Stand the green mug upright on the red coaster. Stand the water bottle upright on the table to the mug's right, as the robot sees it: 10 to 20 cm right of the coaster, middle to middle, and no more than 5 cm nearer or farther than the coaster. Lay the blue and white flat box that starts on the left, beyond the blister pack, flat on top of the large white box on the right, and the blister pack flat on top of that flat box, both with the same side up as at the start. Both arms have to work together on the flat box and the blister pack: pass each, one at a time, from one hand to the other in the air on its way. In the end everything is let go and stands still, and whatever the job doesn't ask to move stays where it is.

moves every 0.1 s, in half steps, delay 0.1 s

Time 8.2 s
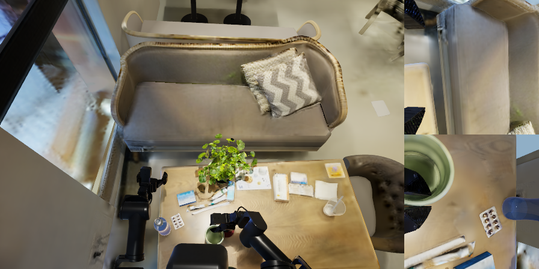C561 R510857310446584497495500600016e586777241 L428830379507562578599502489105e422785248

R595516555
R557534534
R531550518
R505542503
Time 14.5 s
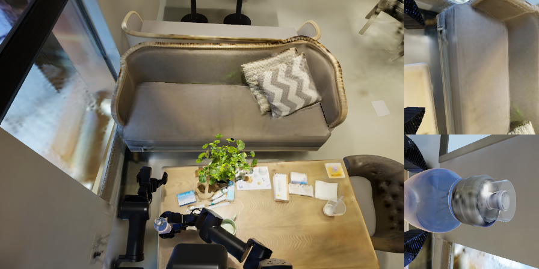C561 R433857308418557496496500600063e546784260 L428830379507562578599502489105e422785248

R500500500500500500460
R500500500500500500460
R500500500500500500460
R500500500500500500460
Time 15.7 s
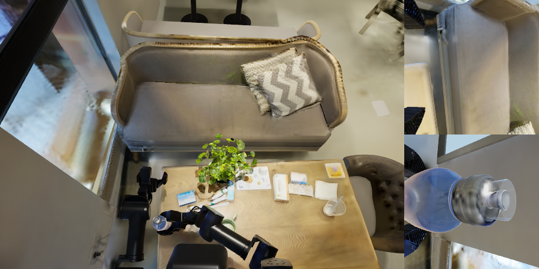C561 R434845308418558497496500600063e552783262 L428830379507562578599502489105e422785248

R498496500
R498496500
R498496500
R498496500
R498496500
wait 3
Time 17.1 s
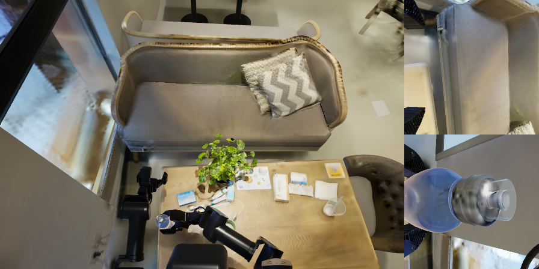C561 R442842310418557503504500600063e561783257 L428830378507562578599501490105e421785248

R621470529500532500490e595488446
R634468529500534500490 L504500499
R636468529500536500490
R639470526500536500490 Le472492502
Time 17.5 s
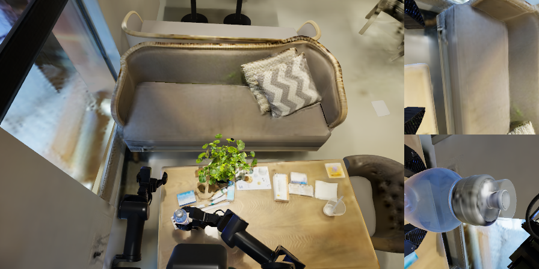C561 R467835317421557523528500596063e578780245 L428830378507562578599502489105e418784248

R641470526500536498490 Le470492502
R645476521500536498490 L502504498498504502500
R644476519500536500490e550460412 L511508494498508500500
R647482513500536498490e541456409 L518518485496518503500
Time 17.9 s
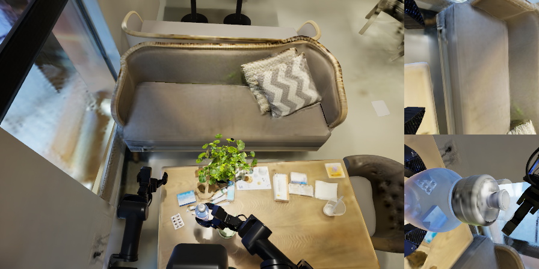C561 R495829322429557541550500586063e592773230 L429831378509562578599502487105e414783248

R647482511500538498490 L521526479495524505500
R648486505500538498490 L532540469491534507500
R650490501500536498490 L543546463489540508500
R651496494500536498490 L549554459487548510500
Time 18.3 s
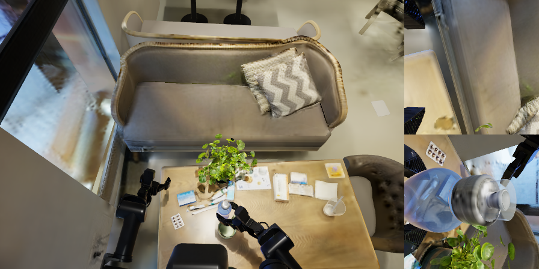C561 R524825324442557558571500571063e597764214 L436837373524567570593504464105e407780249

R652500492500536498490 L554558454488554512500
R651512484498540498490 L552562452486556512500
R653524480498542498490e461478423 L554562452486556512500
R616562465498542498490e440500432 L550562454488554512500
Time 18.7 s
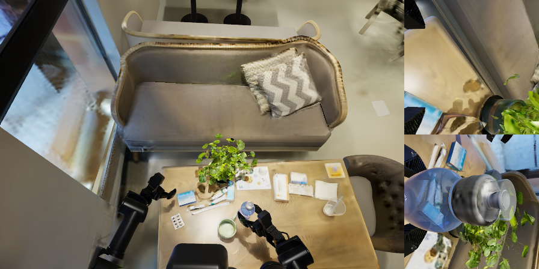C561 R552826322459557571587500550063e594758200 L449848363544575549570506429105e401775255

R582592456498544498490 L548562455487552510500
R535610450496534501490 L542562457487546510500
R510610458498524500490 L537562462489544510500
R501592476498512500490 L532558469491536507500
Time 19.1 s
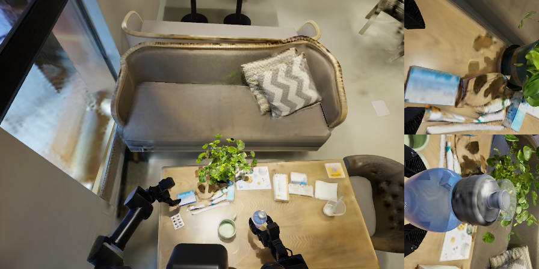C561 R563844315478557579596499527063e583761192 L460860354552582524539503408105e403773264

R500576488 L519556479493526505500
R502550500 L506544489496512503500
R500536500 L497536496498504502500
R500520500 L492524499
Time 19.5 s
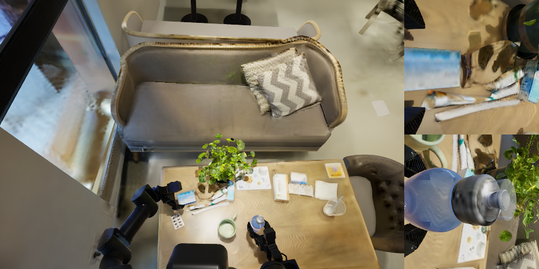C561 R563856313479557579597500525063e579765194 L464870351552584514525500403105e409772270

R502510498 L492516503
R502504498500500500534 L490508503
R500504498500500500534 L491504505
R500504498500500500530 L491500505
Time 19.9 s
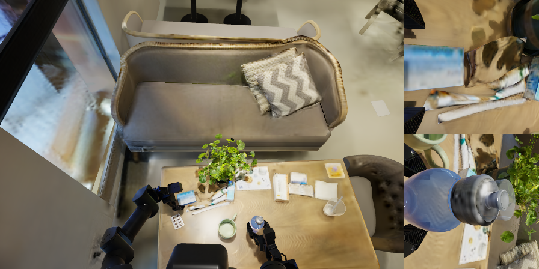C561 R563856314479557580597500525082e578766195 L464871350552584513524500403105e411772271

R501506496500500500514 L491500505
R501504496 L490500503
Re508496503 L490500503
L492500503
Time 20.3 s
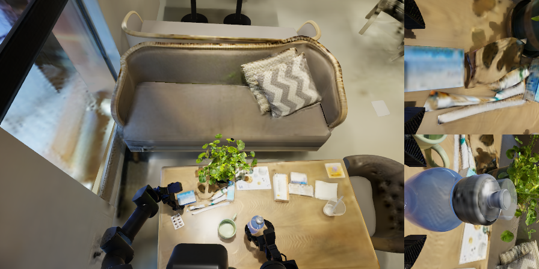C561 R563857313479557580597500525096e578766195 L463871351552584514525500403105e410772271

hold
hold
hold
hold
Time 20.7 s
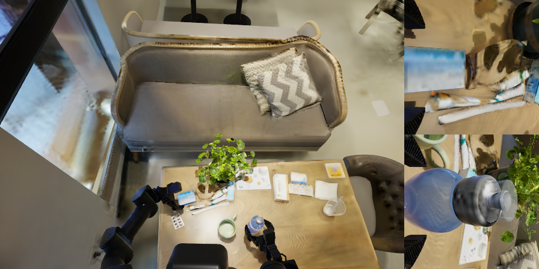C561 R563857313479557580597500525096e579765195 L463871351552584514526500403105e410772271

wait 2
R501494494 L500504500500500500495
R504490487 L500508500500500500495
R508478473 L502514498500500500492
R513468462 L506520497500500498494
R514456441 L503524495500498500493
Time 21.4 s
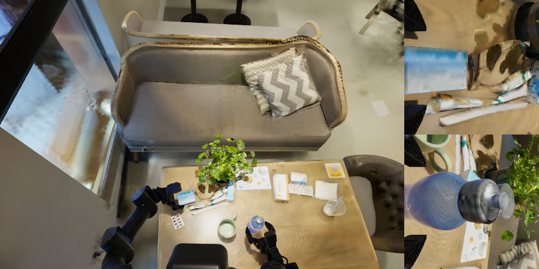C561 R564853308479557579597500525096e580761190 L463874351553584514526500403098e412772272

R516446427 L502524498498498500495
R481448422498494498500 L504516497498500500495
R447454425498488498500 L502512498
R408468453498480500500 L502504500500500500460
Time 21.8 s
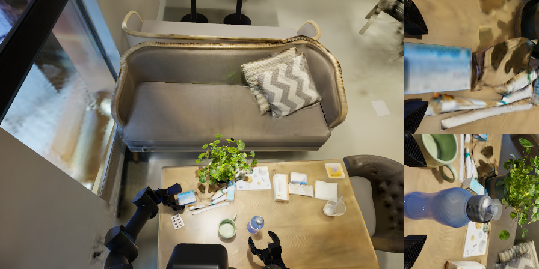C561 R561843294476557578596499529096e582750182 L463877350552584514527500404093e415773273

R389482474498476500500 L502502500500500500460
R382486509495470497500 L502500500502500500460
R383490527493468495500 L504500499502500500471
R387484555495464495500 L504500497500500500475
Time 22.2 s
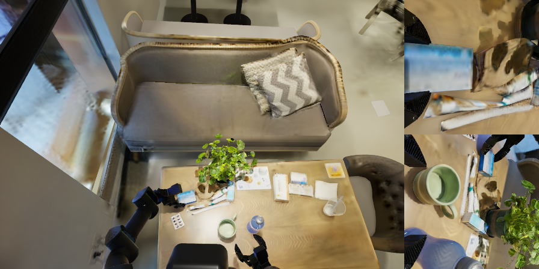C561 R539842292464562570588499547096e584750184 L463878351553584515527500404066e415773273

R388486561495462493500 L502502498498500500475
R393484570495462493506 L502502498500500500475
R391484568495462493506
R393484572497462492506 L500492500
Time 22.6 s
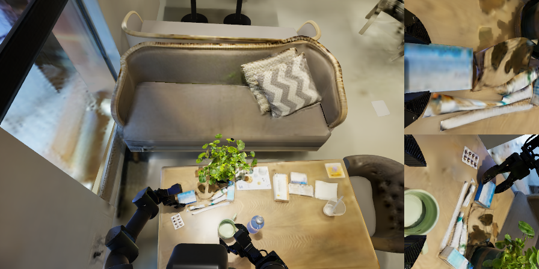C561 R518842302451569553573499568099e587764201 L463878351552584515527500404066e414773273

R391484570495462493500 L500482498
R401486567495464493500 L500462500
R410486564497468492500 L502446502
R427490553497474494500e463538610 L503438504
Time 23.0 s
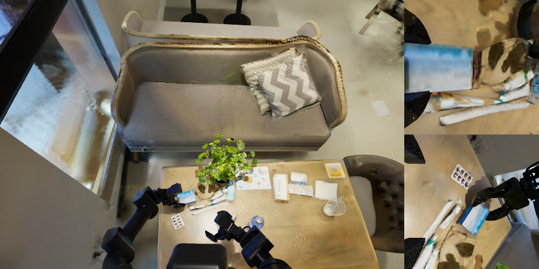C561 R499841313444575536554500584102e585776225 L463872350552584515527500404066e410773270

R438490543497478496500 L505438503
R460496528497486496500 L504452501
R475496522499492496500 L504466501
R489498510 L502484500
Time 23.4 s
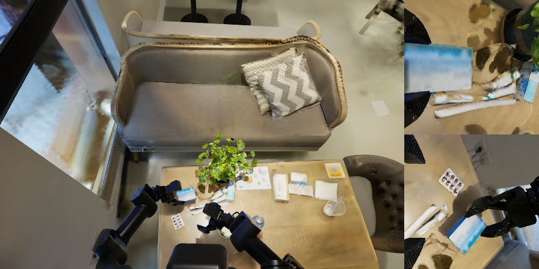C561 R490840319442577528544501590102e580780240 L463862350552584515527500404066e404771268

R495496507 L500494500
hold
hold
hold
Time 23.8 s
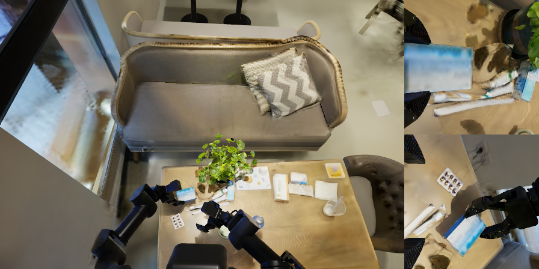C561 R489840320442577528543500590102e579781242 L463861350552584515527500404066e403771268

hold
L503494493500508500490
L506488485500516500490
L512476470500530500490
L518468455500544500490
L522456440502558500490
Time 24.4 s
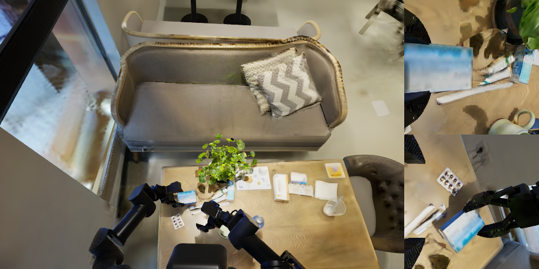C561 R489840320442577528543500590102e579781242 L466857344555584503507499400066e401769269

L526450430502568502490
L533444433502562502490
L539442438502554500490
L540450454502534500490
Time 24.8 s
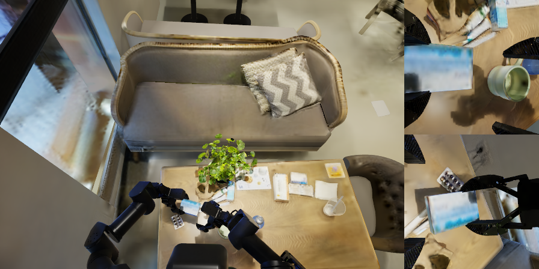C561 R489840320442577528543500590102e579781242 L472846329551584480465499406066e398765272

L538460472502516500490
L528474484
L517486491
L506496497
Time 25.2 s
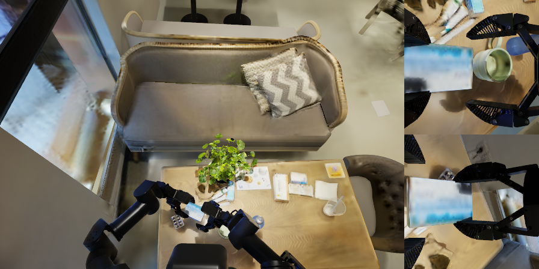C561 R489840320442577528543500590102e579781242 L478840325550584477458500409066e397764272

hold
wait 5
R498502500
R496502503
R493500505500500500494
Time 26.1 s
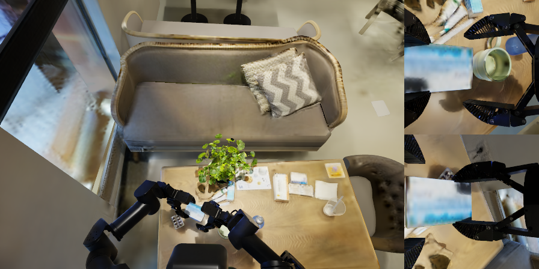C561 R489840320442577527543500590102e579781242 L478840325550584477458500409066e397764272

R491500507502500500494
R491500507502500500491
R493500505500500500494
R497500505500500502460
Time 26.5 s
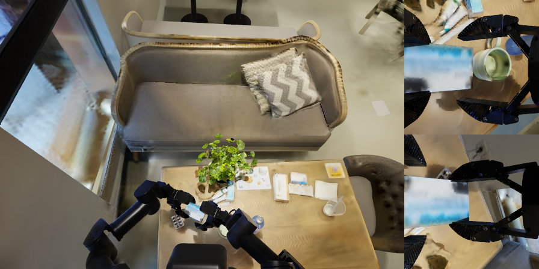C561 R487840321442577528543500590094e578781243 L478840325550584477458500409066e397764272

R500500502500500500460
R500500500500500500460
R500500500500500500472
R500500500500500500476
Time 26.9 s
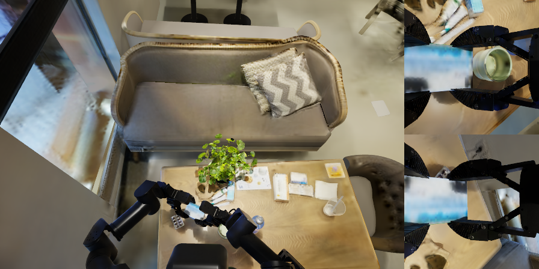C561 R487840321442577528543500590066e577781243 L478841325549584477458500409066e397764272

R500500500500500500476
R500500500500500500476
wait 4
L500500500500500500538
L500500500500500500537
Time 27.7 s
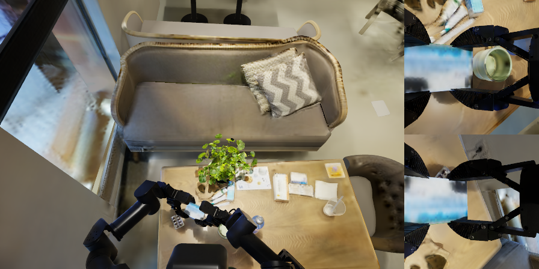C561 R487840321442577528543500590066e577781243 L478840325550584477458500409069e397764272

L500500500500500500532
L500500500500500500516
L500500500500500500505
hold
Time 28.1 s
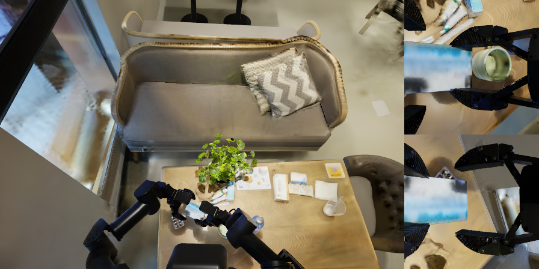C561 R487840321442577528543500590066e577781243 L478840325550584477458500409103e397764272

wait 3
L492490503
L487480506
R511498494 L475472510502482500500
R523498489 L467468509502466500500
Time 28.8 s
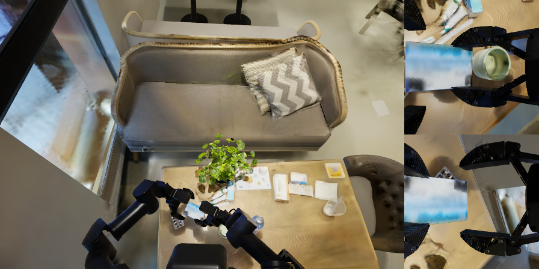C561 R488840321442577528543500590066e579781242 L476837327551584480462501407103e394764269

R549488487500504500490 L467492497502448498500
R571480488500508502490 L475512492503434495500
R601466501500520500490 L478532477501428496495
R619458511500528500490 L484538474501426496495
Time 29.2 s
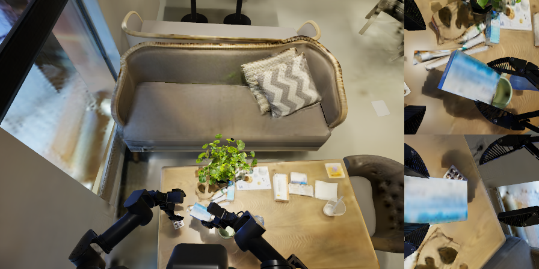C561 R501837319444577531549501587066e585778235 L469838328555583507507504400102e388766256

R628448520502534500490 L486542472499426496494
R634448519500534500490 L486542472499424496500
R636448519500534500490 L486540476501424494500
R639450522502536498490 L488542473501424494500
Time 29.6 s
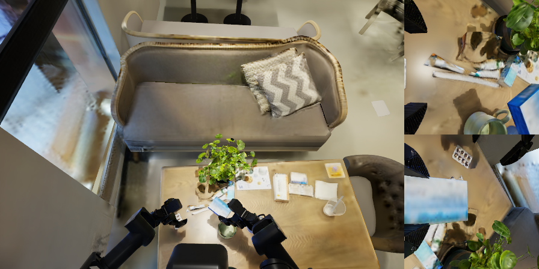C561 R527826323452577543568501574066e589774224 L466846325545581538558506419096e395774236

R638462529500538498490 L484546472499424494500
R638472534500540500490 L486546470499424494500
R638492545502542500490 L480548473499422494494
R636512549500544500490 L482550472501422494494
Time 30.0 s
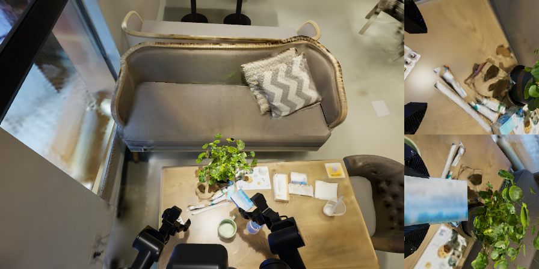C561 R554821330466576555585500553066e587773219 L462854322521578559592505461096e417782215

R626538559500544500490 L480554473501422496493
R617550568500542500490 L484558470499422494495
R599568567500540502490 L484560472499426494500e552498496
R589574570502538500490 L484560474499432496500e509508523
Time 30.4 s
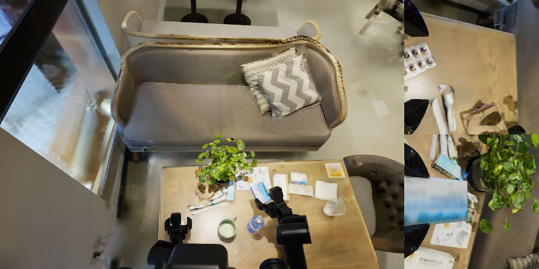C561 R577831342484577562597499526066e581778224 L458863318488577563598501518089e438783206

R565574557500530502490 L489558481500450498500
R548564550500522502490 L498554488502462498500
R529544534500514500490 L499540494500478500500e491512536
R517528522498510500490 L504528497e480510529
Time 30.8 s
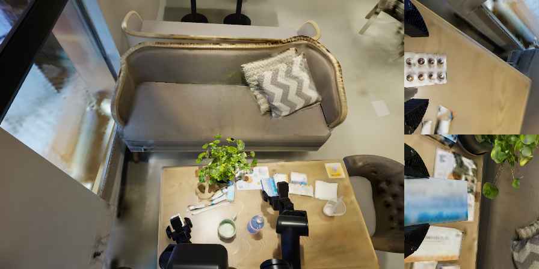C561 R588844352494577564600500509066e575782232 L456874315471577557589500546089e440784211

R508512513 L500512502
R503504506 L502504500
hold
hold
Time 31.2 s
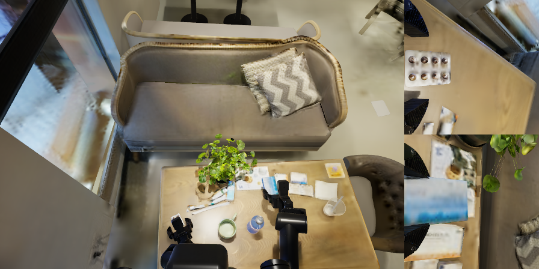C561 R589845353495577564600500507066e574783235 L456875315471577557589500545089e438785214

hold
R510506503500502500490 L500504498
R521510507500504500490 L500508500
R545520516500510500490 L500512500498500502493
R564528523502514500490 L500514502498500502492e474508528
R585538526502518500490 L500516502498498502491e468508533
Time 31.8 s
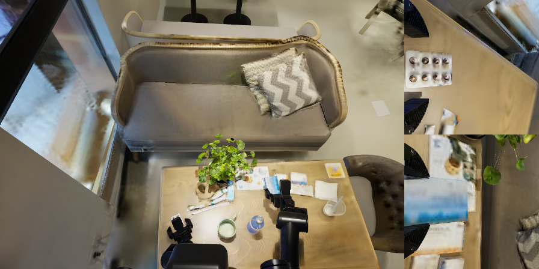C561 R596849356499577564600500501066e575783239 L456877315470577556589501546084e437786215

R593546529500522500490e519490550 L499516506501502504494
R576550523498518500490e519490548 L505514503
R551552517500510500490 L502512500
R521546507 L502506500e475504524
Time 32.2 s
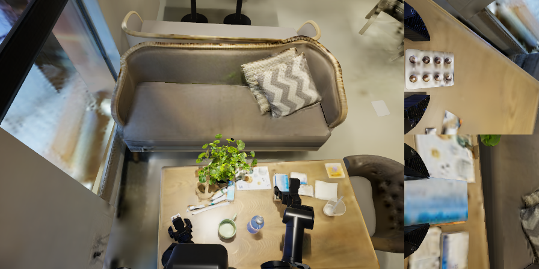C561 R611859361506576565599500490066e577781246 L456879316469576557589502546079e433787220

R506538499 L502506498e468504527
R500520502
R500510500 L500504498
L499504496
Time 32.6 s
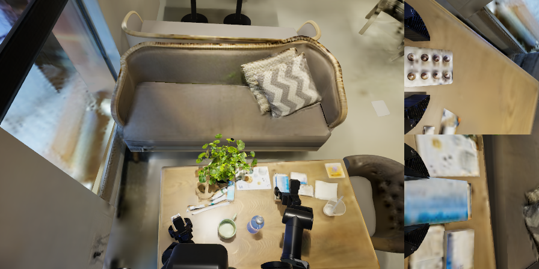C561 R612863361507576564599500489066e576781249 L456880316469576557589502546079e430787223

L499504494e489500510
L499504496e489500510
L500502498
L499504496
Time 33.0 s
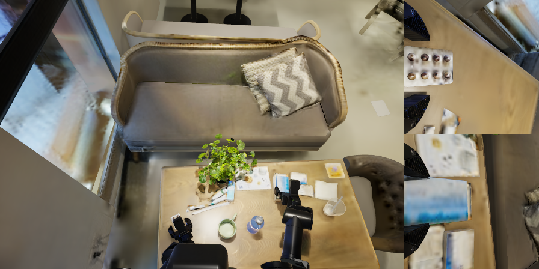C561 R612864361507576564599500489066e576781249 L456880316469576557589502546079e429787223

L499504496
L499504496
L499502496
L497502496
L497504496
L499504496
L499502496
L499502496
R500500500500500500528 L499502496501500496500
R498500500500500500528 L499502496503500490500
R498500500500500500524 L497502496503498492500
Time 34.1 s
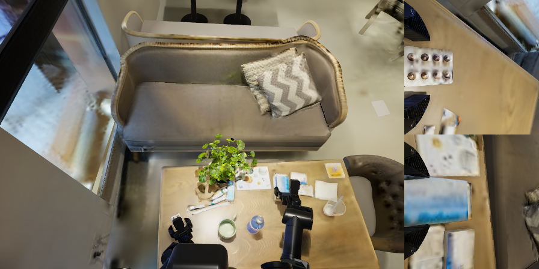C561 R612864361507576564599500489082e576781249 L456880316471576558589499545079e428787223

R500498502500500500510 Le488500504
L499504496e491500507
L500504498
L500504498
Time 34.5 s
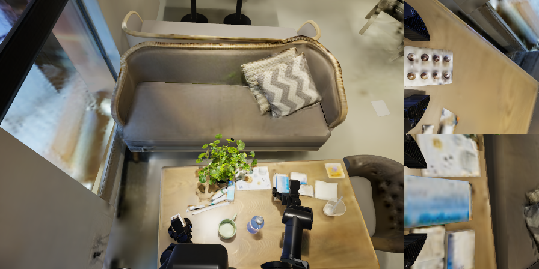C561 R612864361507576564599500489092e576781249 L456879316472576559589497546079e427787223

L499504496
L499504496
L499504496
L499504496
L499504496
L499504496
L499504496
L499504496
R499488496 L501500492496502503494
R499476494 L502496488497502505494
R500448488 L503496492499500504495
R499426482 L504496497
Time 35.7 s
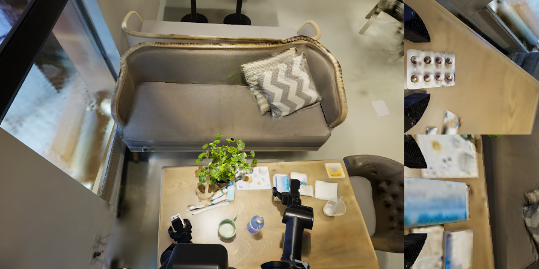C561 R611859360506577564599501489092e577781246 L456879315470576557589501546074e426787224

R473406480502490498500 L504496499500500498476e482500517
R444400476502480498500 L502498502500500498476e479500519
R402428480500464500500 L501498504502502500481
R373458486500452500500e537482464 L504500499500502500492
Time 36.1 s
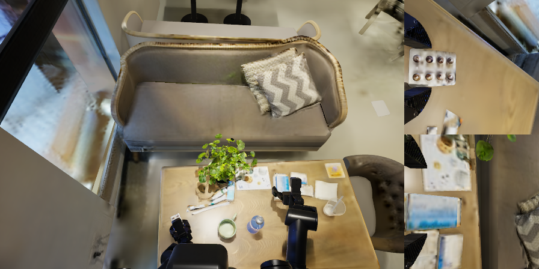C561 R601841356498576565600500503092e580780239 L456879315470576557589500546058e424787225

R356480484500448500500 L504498499500500500493
R356482482500448500500 L504498499500500498492e488500514
R355486477498446500500 Le484500514
R357488472500446500500
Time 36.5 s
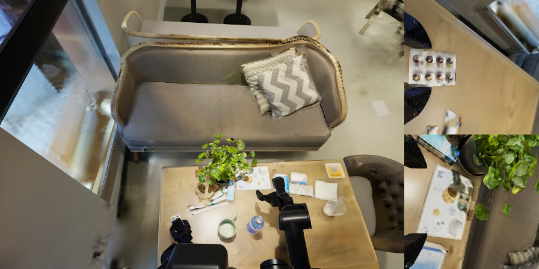C561 R572837353475577559592500539092e587776235 L456879314470577557589500546058e424786226

R359496462500446498500 L502496502
R360504456500446498500 L502492502
R363508449500446500500 L502480502
R365508447500446500500 L501468504
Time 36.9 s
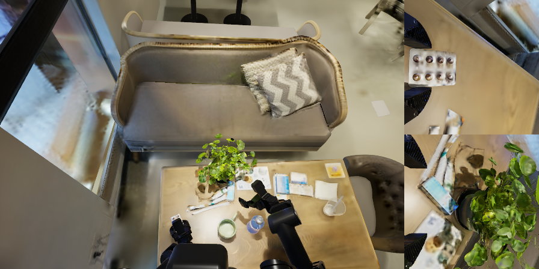C561 R544837345455577546571500570092e592773238 L456878314470577556589501546058e421786226

R366512443500446500505 L503458506e471494506
R366514441500446500505 L503452506e471494506
R374518437500448500505 L503452510
R378522437500450500500 L505458509
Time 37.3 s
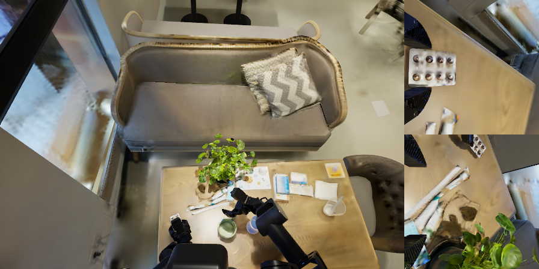C561 R518839333441577526540500592097e593772244 L456870314470577556589501546058e418785226

R399520444500458500500 L503472504
R414516454500464500500 L503482504
R443510470500476500500 L501490504
R461506481500484502500 L501494504
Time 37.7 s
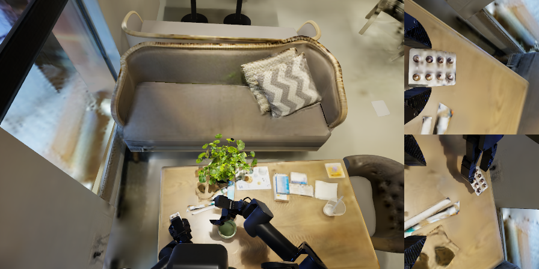C561 R501842323437577510516500599098e591773250 L457867314471577557589501546058e416785226

R483504492500494500500 L501496504
R493502497 L501496504
L501496504
L499496504
